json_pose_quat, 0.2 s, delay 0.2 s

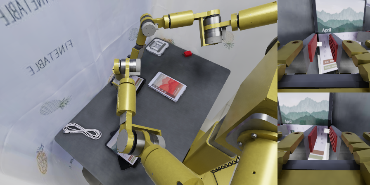R 621 -92 42, 10 26 -96, 14 -96 -24, 25. L 607 20 41, 24 -29 -93, 6 -95 31, 24. Camera 187 444 876, 32 -44 -84, -82 -58 0
{"right": {"position": [0.621, -0.092, 0.042], "rotation": [0.125, -0.988, -0.064, -0.061], "gripper": 0.025}, "left": {"position": [0.607, 0.020, 0.041], "rotation": [0.154, 0.980, 0.049, 0.114], "gripper": 0.024}}

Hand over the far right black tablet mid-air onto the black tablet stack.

{"right": {"position": [0.622, -0.090, 0.046], "rotation": [0.135, -0.987, -0.062, -0.064], "gripper": 0.024}, "left": {"position": [0.607, 0.017, 0.044], "rotation": [0.167, 0.978, 0.051, 0.115], "gripper": 0.022}}
